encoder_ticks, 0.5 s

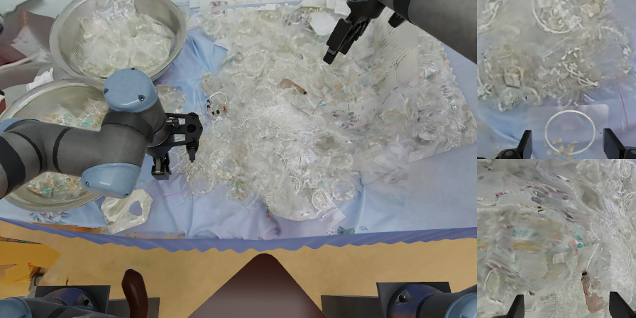R joints -70 -113 -84 -83 110 152, 576 -221 184, -27 26 -93, -67 64 38, 81. L joints -101 -91 -134 -43 92 76, 367 186 61, 5 2 -100, -100 -4 -5, 70. Camera 65 17 766, 39 -1 -92, -1 -100 1
1251,759,1096,1102,3297,3775,81,899,1015,527,1561,3094,2916,70

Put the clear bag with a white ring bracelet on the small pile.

1251,759,1096,1102,3297,3775,82,912,775,748,1685,3162,3088,69
